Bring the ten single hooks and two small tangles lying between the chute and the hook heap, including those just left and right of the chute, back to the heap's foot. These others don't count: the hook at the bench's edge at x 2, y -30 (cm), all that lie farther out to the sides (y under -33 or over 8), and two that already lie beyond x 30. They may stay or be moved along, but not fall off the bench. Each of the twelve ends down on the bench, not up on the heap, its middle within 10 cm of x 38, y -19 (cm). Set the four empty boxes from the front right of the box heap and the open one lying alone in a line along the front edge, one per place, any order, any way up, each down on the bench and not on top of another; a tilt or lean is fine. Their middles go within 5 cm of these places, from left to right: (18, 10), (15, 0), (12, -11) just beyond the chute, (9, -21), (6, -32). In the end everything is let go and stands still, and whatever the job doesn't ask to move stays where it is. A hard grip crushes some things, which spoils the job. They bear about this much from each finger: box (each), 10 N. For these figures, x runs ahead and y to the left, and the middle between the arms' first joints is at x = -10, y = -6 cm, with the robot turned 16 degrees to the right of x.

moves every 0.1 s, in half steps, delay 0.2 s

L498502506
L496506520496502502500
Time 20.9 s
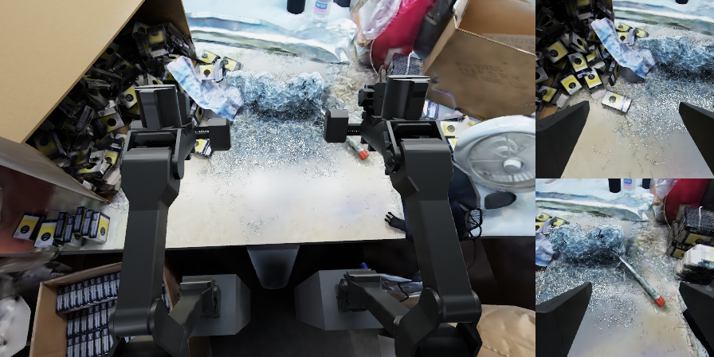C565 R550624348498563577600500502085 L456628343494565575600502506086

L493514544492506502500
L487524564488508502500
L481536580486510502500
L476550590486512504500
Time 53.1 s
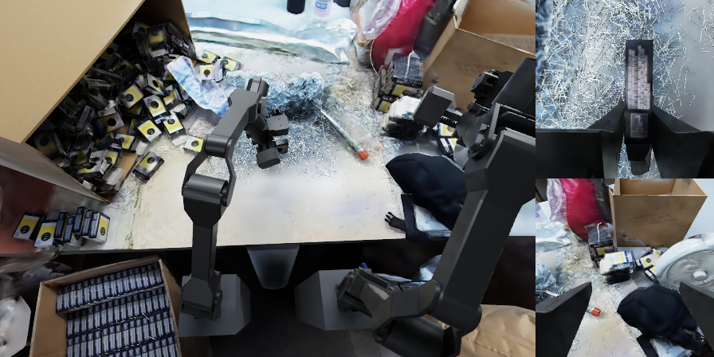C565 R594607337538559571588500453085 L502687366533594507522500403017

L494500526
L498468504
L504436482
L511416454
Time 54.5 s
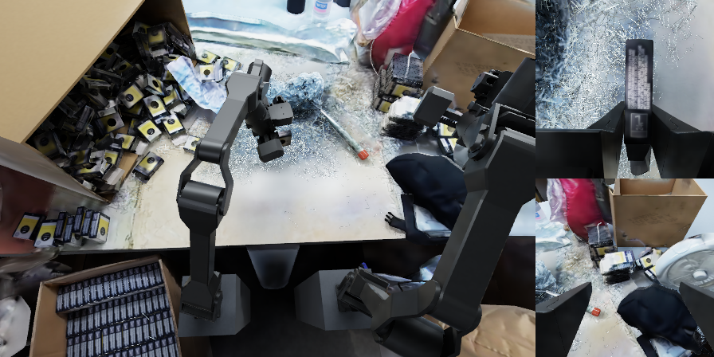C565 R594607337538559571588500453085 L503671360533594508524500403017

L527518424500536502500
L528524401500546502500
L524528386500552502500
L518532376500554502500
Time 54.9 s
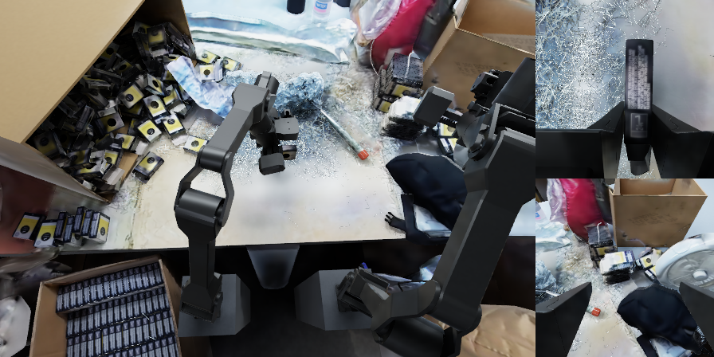C565 R594607337538559571588500453085 L507673349533595501505499400017

L512534372500554500500
L504534374498554500500
L496534382498550500500
L492530400500542498500
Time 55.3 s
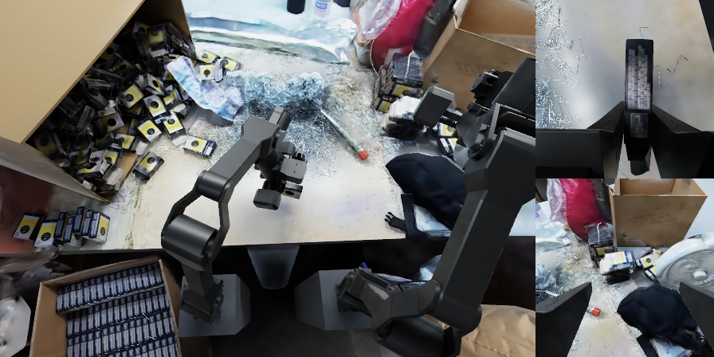C565 R594607337538559571588500453085 L510680321530594487464498407017

L491526422500532498500
L493514454500518498500
L496506482500508500500
hold
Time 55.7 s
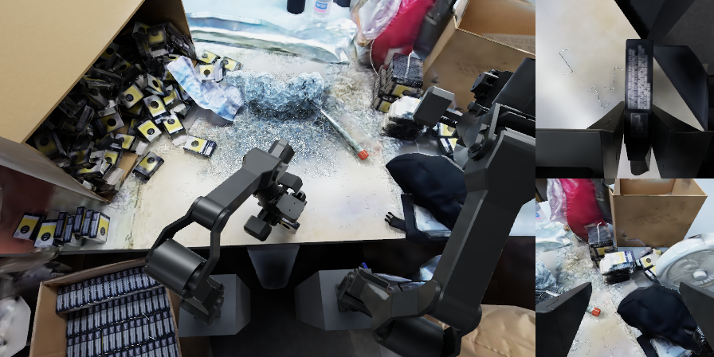C565 R594607337538559571588500453085 L509684305527594479443499418017

hold
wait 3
L502512498
L504524498500504500500
L502530496498506500500
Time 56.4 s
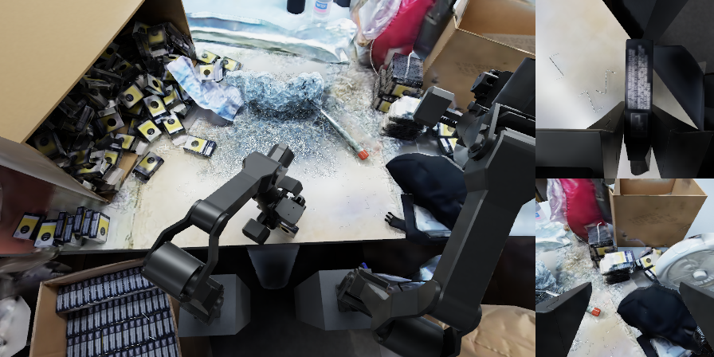C565 R594607337538559571588500453085 L509685304527594480443499418017

L502518498
L508508508
L514504518
L518502522
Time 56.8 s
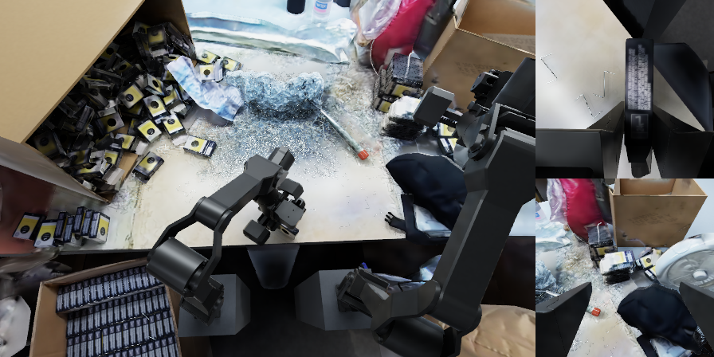C565 R594607337538559571588500453085 L510688304527594478440499420017

L518502524
L516502524500498500500
L518502524
L518500524
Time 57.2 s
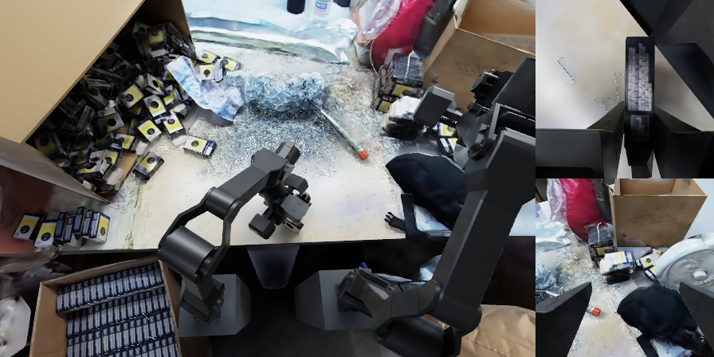C565 R594607337538559571588500453085 L513688309527594478440499420017

L514500518
L514502516500488500500
L520502520500478500500
L522500520500476500500
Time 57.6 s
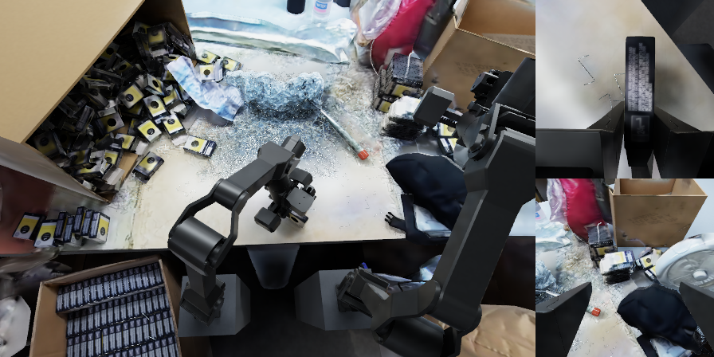C565 R594607337538559571588500453085 L516688313528594479442499418017

L522500520500472500500
L522500520500468498500
L520502520500462500500
L518502522500460500500
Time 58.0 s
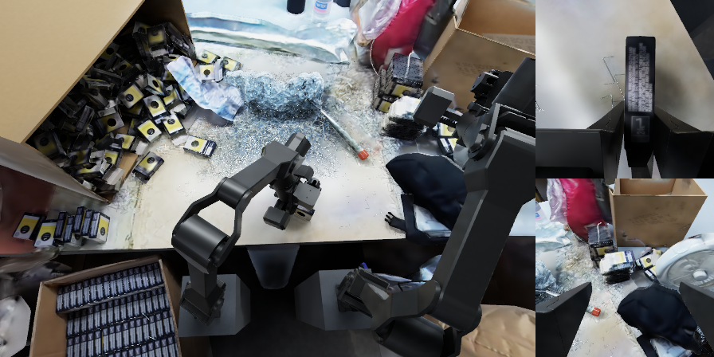C565 R594607337538559571588500453085 L521689317531594486460499408017

L516502520500462500500
L514502520498464500500
L512502524498466500500
L513500528500464500500
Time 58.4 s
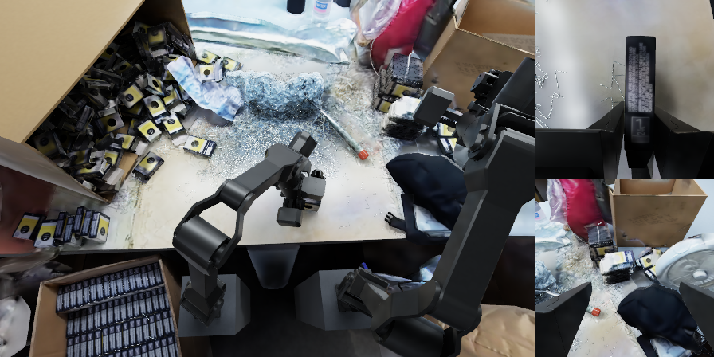C565 R594607337538559571588500453085 L524689321533594493482499402017

L508500518500476500500
L504502518500480500500
L504502524500478498500
L506502526500476500500
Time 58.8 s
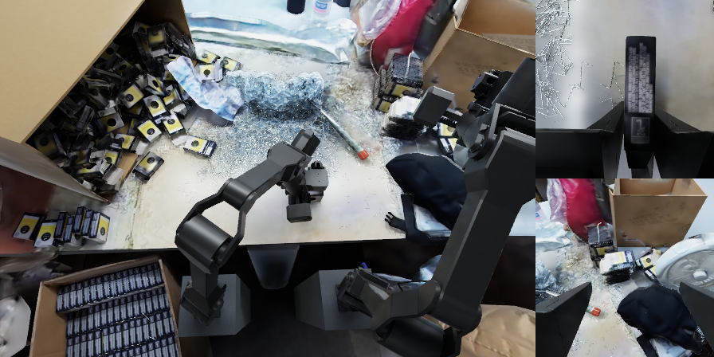C565 R594607337538559571588500453085 L526689325533594501503500400017

L505500528500476500500
L501500528500476500500
L501502528500478500500
L499502528498478500500
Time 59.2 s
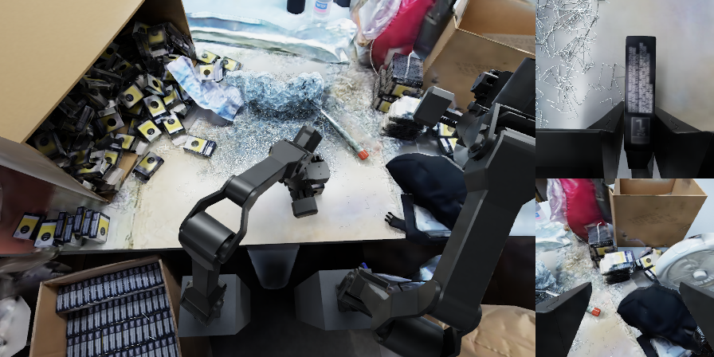C565 R594607337538559571588500453085 L527689330533594506518500402017

L497502530500478500500
L497500532500476500500
L498502522500482500500
L496502522500484500500
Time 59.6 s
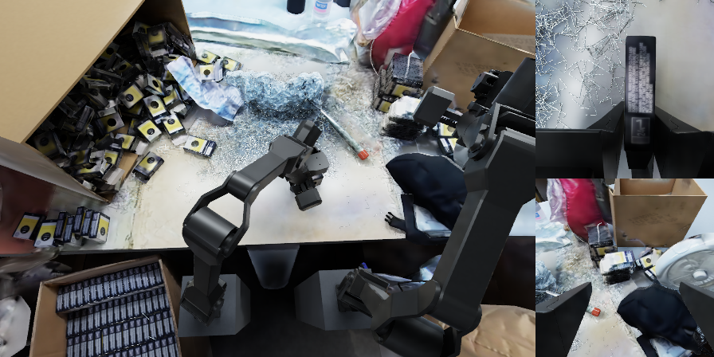C565 R594607337538559571588500453085 L527689336532594511533500406017

L492502526500480500500
L491502532500478500500
L492502522498482500500
L494500520500484500500
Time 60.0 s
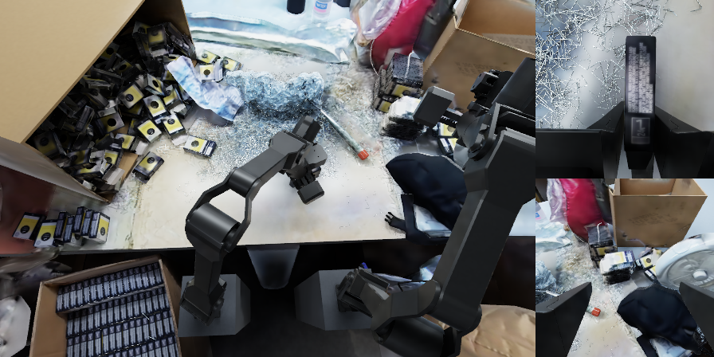C565 R594607337538559571588500453085 L526689342530594516547500412017

L490502524500480500500
L489502528498478500500
L490502522498484500500
L488502518500486500500
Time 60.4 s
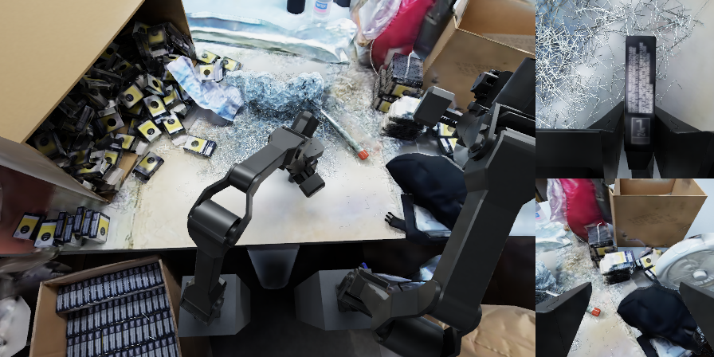C565 R594607337538559571588500453085 L524689346528594519556500417017

L486502522500484500500
L482502526500482500500
L482502526500482500500
L488504516498488500500
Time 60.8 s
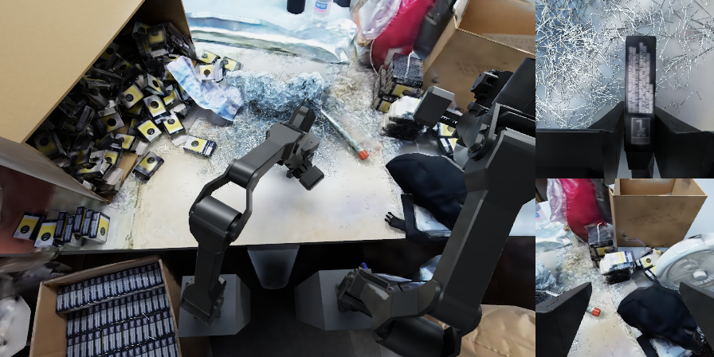C565 R594607337538559571588500453085 L521689351525594522566500425017

L484502518
L480502518500502500500
L476502520
L476502518500504502500
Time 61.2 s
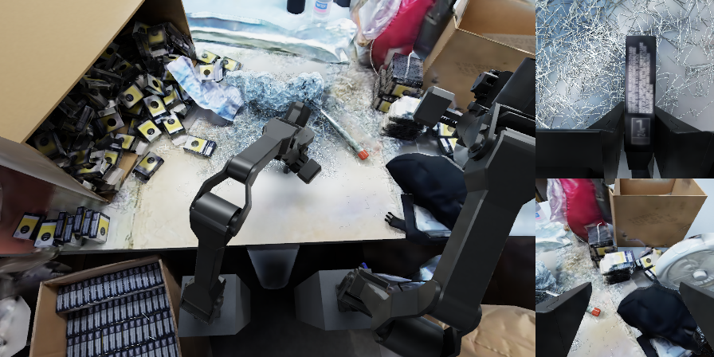C565 R594607337538559571588500453085 L519689355524594524570500429017

L478502518
L478504518500504500500
L480504518
L486502512
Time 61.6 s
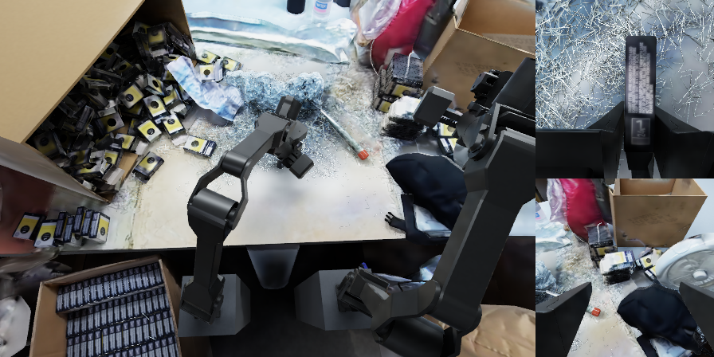C565 R594607337538559571588500453085 L514689359524594523569501427017

L484502512498508500500
L480502514498514502500
L476502520500516502500
L478502518500516500500
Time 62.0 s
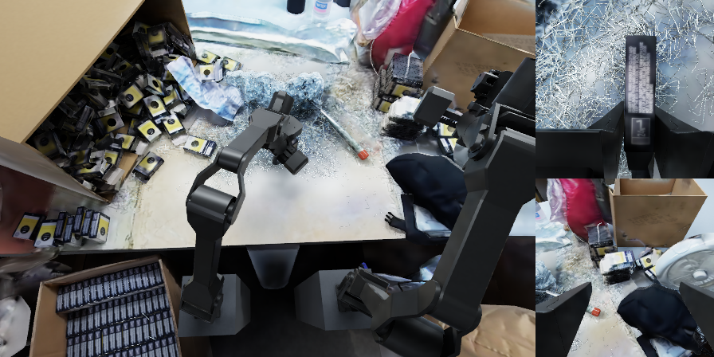C565 R594607337538559571588500453085 L511689362526594521564500423017

L482500516500514500500
L496470498500508500500
L510438484
L527416459
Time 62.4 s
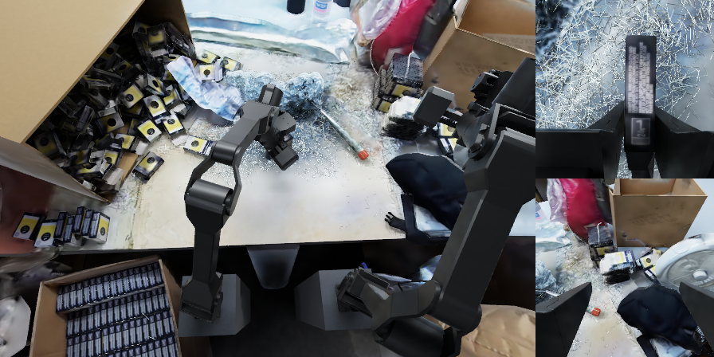C565 R594607337538559571588500453085 L507689365527594519558500418017

L537412445
L525448462
L508484488
hold
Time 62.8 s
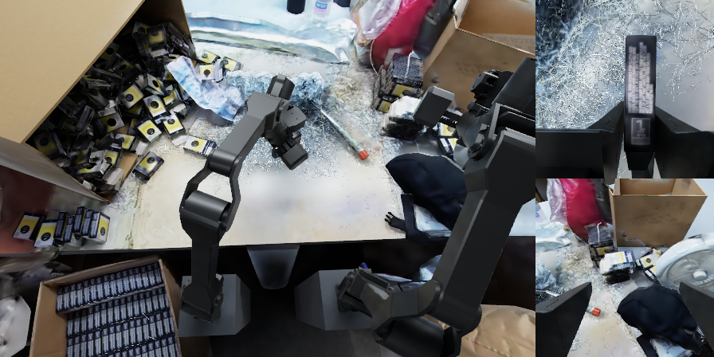C565 R594607337538559571588500453085 L513672356528594519557500418017

hold
hold
hold
hold
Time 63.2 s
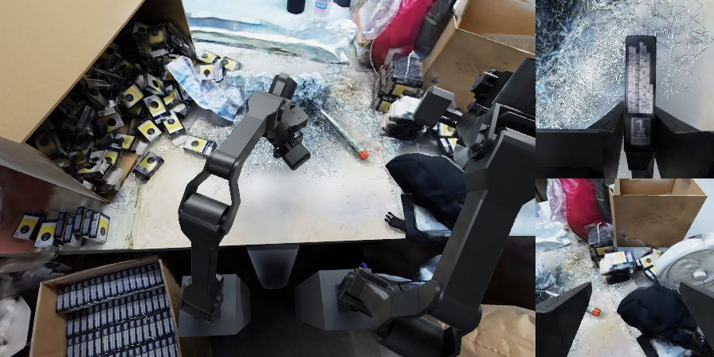C565 R594607337538559571588500453085 L513673357527594519557500418017

L504502498
L508504496498496500500
L516506490496490502500
L524508486494486502500
L532510479492482502500
L536514473492478502500
L541516469492476504500
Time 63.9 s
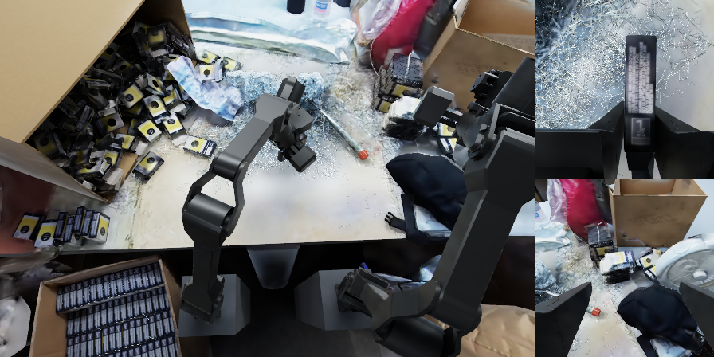C565 R594607337538559571588500453085 L517674354524595518564498423017

L545516467494474504500
L549516463494470504500
L549518457494468504500
L549518455494466504500
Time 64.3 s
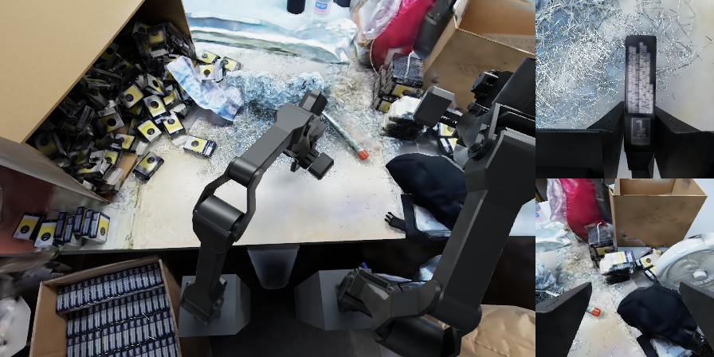C565 R594607337538559571588500453085 L526677347518597518577498436017

L549518451496466506500
L549516451500464504500
L547514449502464502500
L545516447502466502500
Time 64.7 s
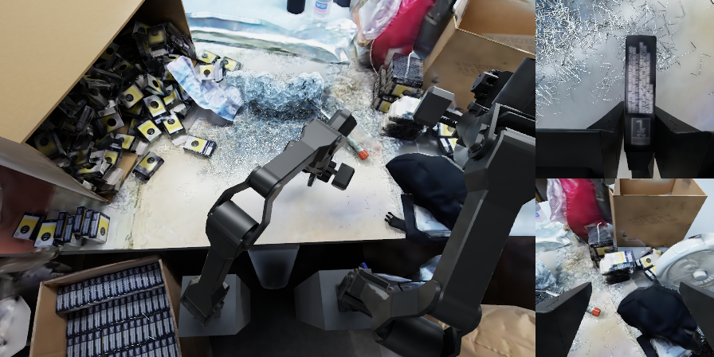C565 R594607337538559571588500453085 L536681338509598520590501456017

L541512449504466502500
L539512449506468500500
L535510449506470500500
L533510453506472498500
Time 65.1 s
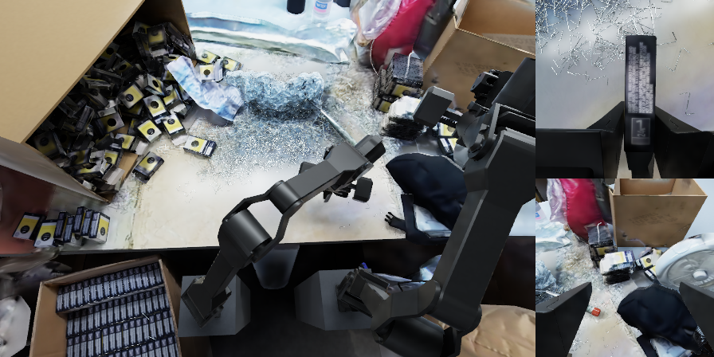C565 R594607337538559571588500453085 L543683329503597524597503476017

L529508457508476498500
L523508462508478498500
L519506468506482498500
L516504476506484496500
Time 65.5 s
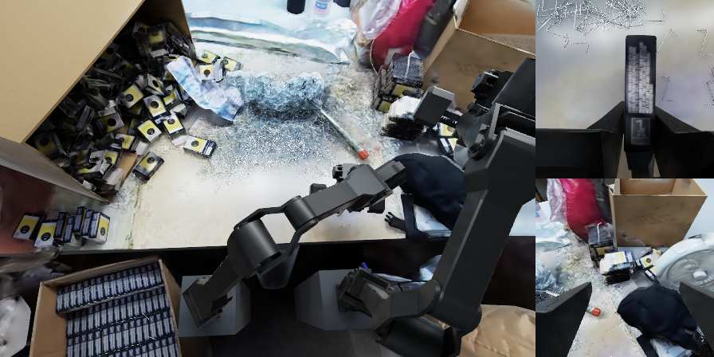C565 R594607337538559571588500453085 L550685320499596530600503494017

L510502482504488498500
L506502488502494498500
L504498496
hold
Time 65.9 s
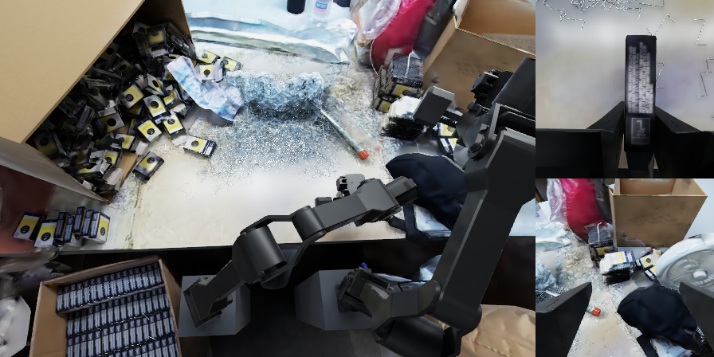C565 R594607337538559571588500453085 L552686315497594533600502504017

hold
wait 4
L500508502
L500524502
L500528500
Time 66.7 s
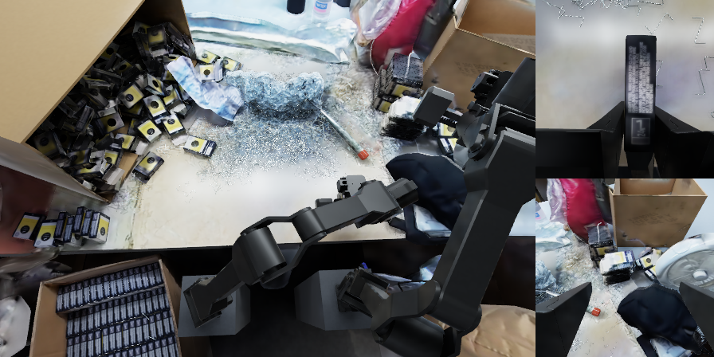C565 R594607337538559571588500453085 L553686315497594533600501504017

L500518500
L498506500
hold
hold
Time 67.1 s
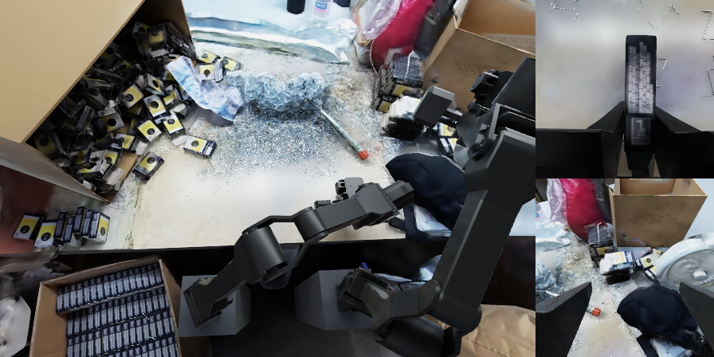C565 R594607337538559571588500453085 L553689315497594533600501505017

hold
L500500500500500502540
L500502500500500502540
L502500500500500500537
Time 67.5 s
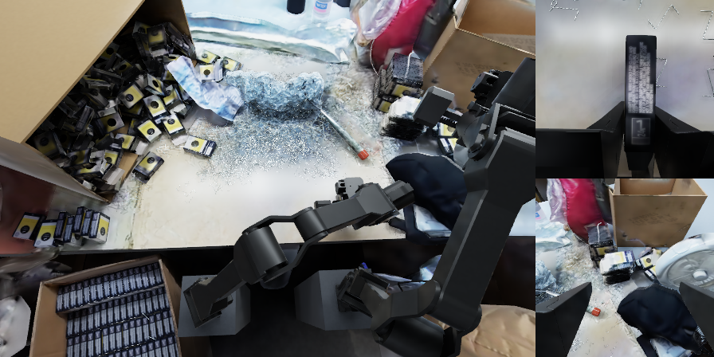C565 R594607337538559571588500453085 L552689315497594533600501505023

L502498500500500500515
hold
hold
hold
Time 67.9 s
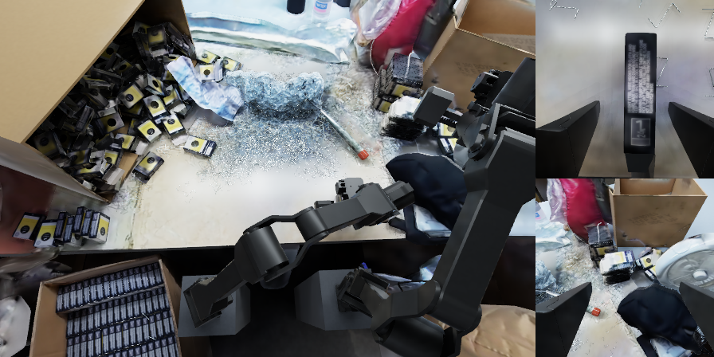C565 R594607337538559571588500453085 L553689315497594533600502504065

hold
L498478500
L498456500
L498418500
L498392498
